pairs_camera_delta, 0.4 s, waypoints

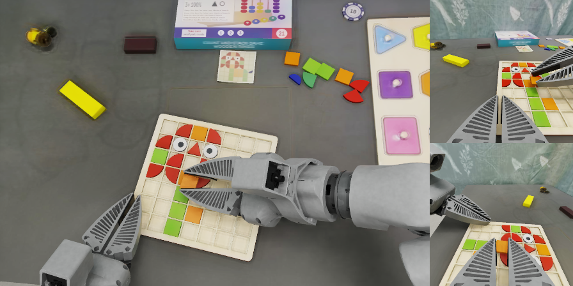R -38 65 597, -78 1 63, 19 -95 25, 23. L -139 103 615, 25 -61 75, 96 21 -15, 6. Camera 623, -9 -28 -96

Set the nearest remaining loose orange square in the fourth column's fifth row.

R: position x=+13 y=+25 z=+3 rotation rx=-1.5 ry=+1.4 rz=-4.9 grip=-4 | L: position x=+0 y=+0 z=+0 rotation rx=+0.1 ry=+0.3 rz=+0.5 grip=-4
